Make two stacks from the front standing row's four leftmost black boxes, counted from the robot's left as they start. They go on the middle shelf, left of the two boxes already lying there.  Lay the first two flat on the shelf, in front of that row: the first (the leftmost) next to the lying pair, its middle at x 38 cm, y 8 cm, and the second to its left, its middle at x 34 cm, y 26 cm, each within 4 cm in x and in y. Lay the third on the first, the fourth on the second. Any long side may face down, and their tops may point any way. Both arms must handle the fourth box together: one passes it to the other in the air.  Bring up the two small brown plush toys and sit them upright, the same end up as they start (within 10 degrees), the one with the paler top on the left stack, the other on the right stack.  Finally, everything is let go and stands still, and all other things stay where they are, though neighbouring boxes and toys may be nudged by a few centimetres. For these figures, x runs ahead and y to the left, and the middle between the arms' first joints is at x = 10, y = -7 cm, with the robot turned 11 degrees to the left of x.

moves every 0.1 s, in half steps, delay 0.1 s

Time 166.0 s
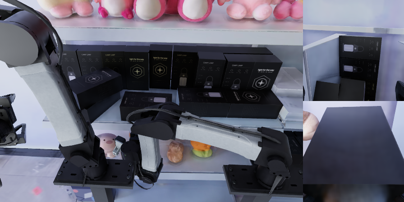C536 R487662403510504599499400504065 L398597362488520597496402520098

R436496517503474504490
R444498515503478506490
R449502512503480506490
R453502512503482506490
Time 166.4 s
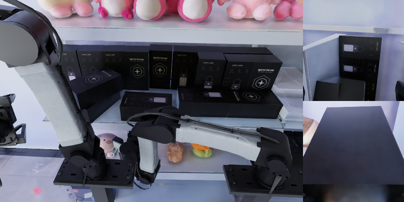C536 R486664404510503599497400503065 L398597362488520597496402520098

R455500511503484508490
R456500513503486508490
R456492513503484508490
R455488511503482508490
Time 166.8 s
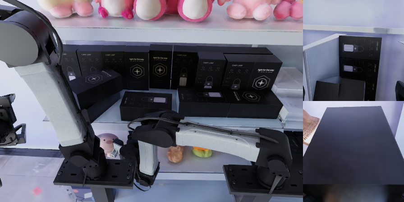C536 R486667405512502599497400503065 L398597362488520597496402520098

R455484511503482508490
R451484510504480510490
R451482510504480510490
R451482510502478510490
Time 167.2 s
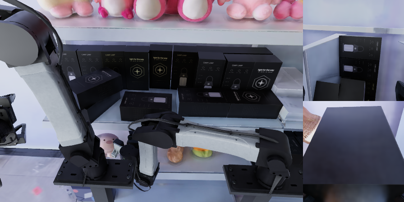C536 R486667405513502599497400502065 L398597362488520597496402520098

R455484509501480508490
R459486507501480506490
R462488506501482506490
R470488505501486504490
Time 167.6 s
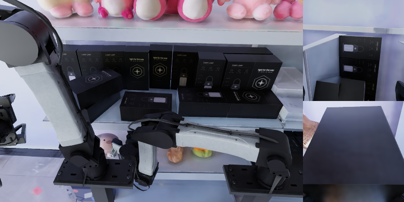C536 R483667405508502600498400502065 L398597362488520597496402520098

R476488504501490504490
R485488505501494504490
R490490504
R494490503
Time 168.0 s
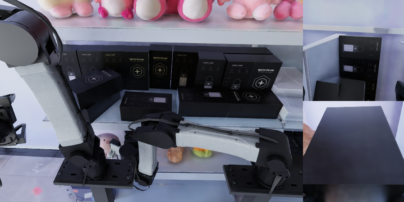C536 R481667406503502600498400502065 L398597362488520597496402520098

R496490503
R496490503
R496490503
R496490503
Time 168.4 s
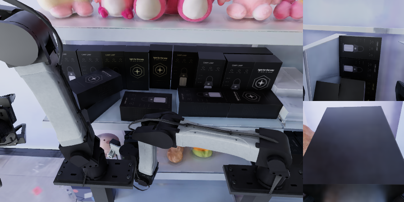C536 R481667406503502600498400502065 L398597362488520597496402520098

R496490503
R496490503
R498492502
R500494500
hold
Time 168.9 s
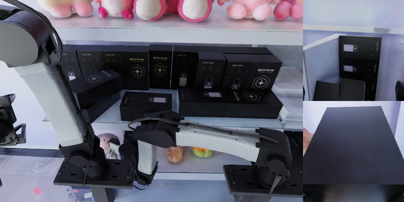C536 R480665406503502600499400502065 L398597362488520597496402520098

hold
R504502499
R504502499
R500520510501496496490
R496536523503490493490
R498548535505488491490
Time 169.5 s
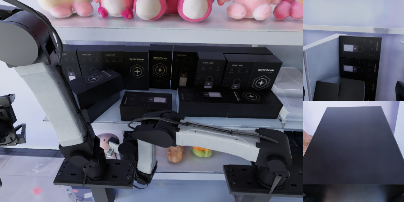C536 R478663408504500600504400500065 L398597362488520597496402520098

R509574533502486486490
R521594529497488480490
R523592529495490483490
R516582514494492491490
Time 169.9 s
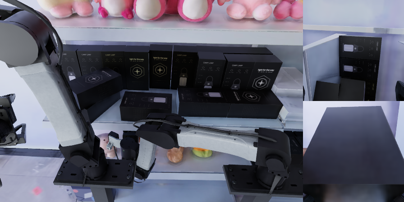C536 R479667417503498600503400498065 L398597362488520597496402520098

R512572500494490499490
R510574486492490501490
R512578484492490503490
R516584483492490503490
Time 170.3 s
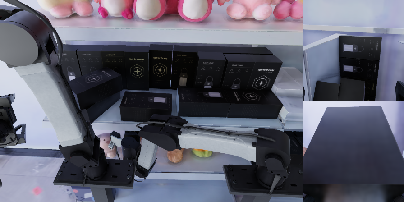C536 R479670419503499600506400499065 L398597362488520597496402520098

R520586485492492503490
R523572480489494496490
R527558477484494490490
R524550462479494483490
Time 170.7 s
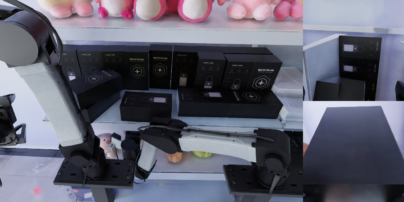C536 R479674419502501600510401501065 L398597362488520597496402520098

R516544451474492478490
R529540443476498478490
R538536433476502478490
R542536424478504477490
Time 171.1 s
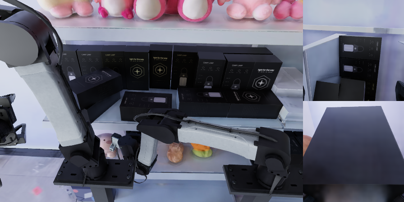C536 R480672416503512599501401512065 L398597362488520597496402520098

R546538420480506477490
R548540419483504481490
R550538419485504482490
R550538419485502482490
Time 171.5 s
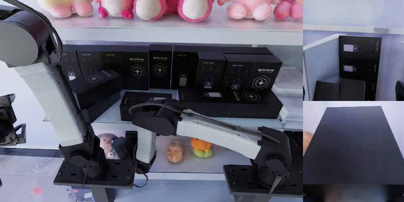C536 R482671407506521598494402521065 L398597362488520597496402520098

R548538421487500482490
R553540430486500478490
R559542438487502472490
R553520453490502477490
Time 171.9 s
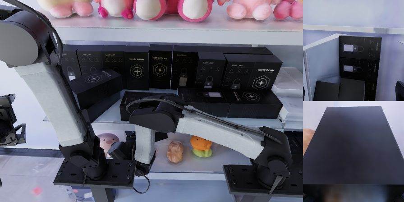C536 R485670400508527596487405527065 L398597362488520597496402520098

R547500464495502485490
R518480477495496495490
R486462486495494505490
R482466491499494504490
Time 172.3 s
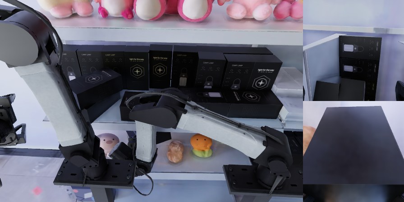C536 R487668397506532595484407533065 L398597362488520597496402520098

R492476491
R512496488503502495490
R526510484504504487490
R526510484504504487490
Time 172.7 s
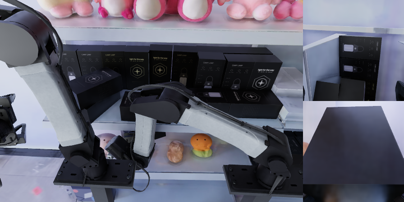C536 R482664398502533594489406533065 L398597362488520597496402520098

R524508486504504489490
R522506488505504491490
R519504491505504493490
R515504495505504493490
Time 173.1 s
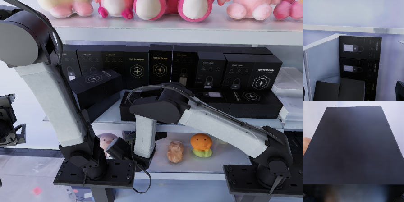C536 R484665397503532595487406533065 L398597362488520597496402520098

R512504498503504495490
R508506499
R506508499
R504510497
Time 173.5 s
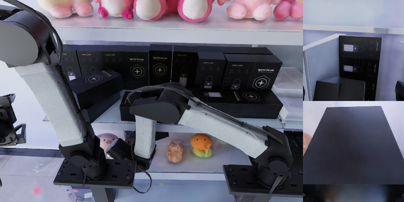C536 R485664397505530595486406531065 L398597362488520597496402520098

R502510498
R502510498
R502510500
R502508500
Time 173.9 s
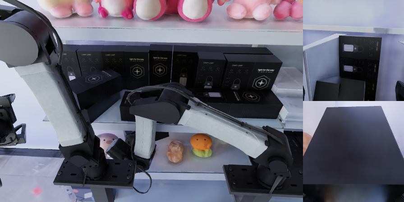C536 R485664396505531595486406531065 L398597362488520597496402520098

R502508500
R500506500
hold
hold
